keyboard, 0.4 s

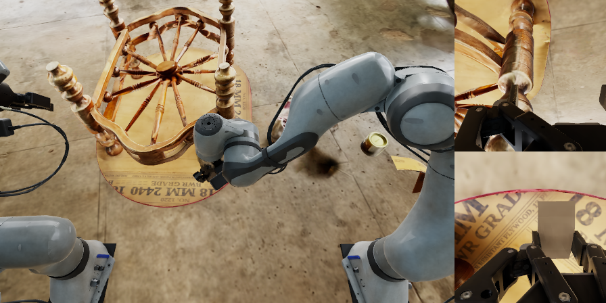R -66 831 394, -5 100 6, -77 0 -63, 37. L -539 525 459, 0 89 46, -100 1 -1, 88. Camera 906, -1 86 51, 100 1 0

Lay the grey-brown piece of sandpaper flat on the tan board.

R> a6 f5 w2 i1 e10 x37
